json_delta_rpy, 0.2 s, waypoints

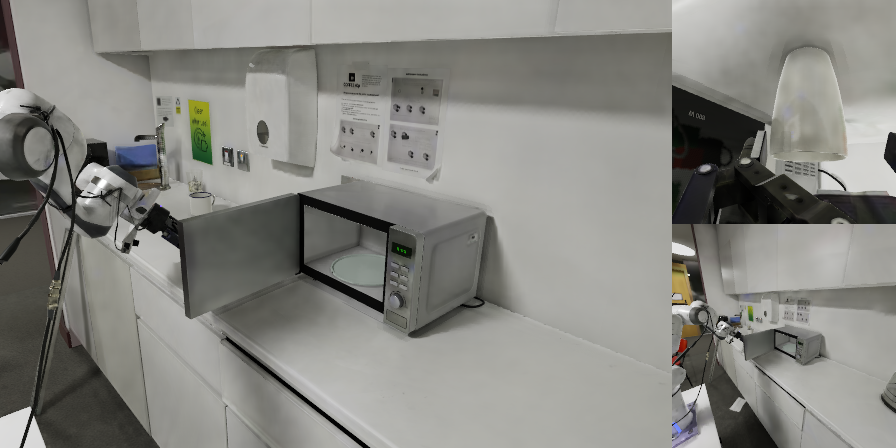R 619 373 100, 69 -34 -64, 43 90 -1, 87. Camera 89 -783 571, 64 70 -31, 74 -67 2

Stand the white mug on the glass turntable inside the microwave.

{"arm": {"position": {"x": -17.8, "y": -0.4, "z": 7.1}, "rotation": {"roll": 0.7, "pitch": 0.1, "yaw": 0.0}}}
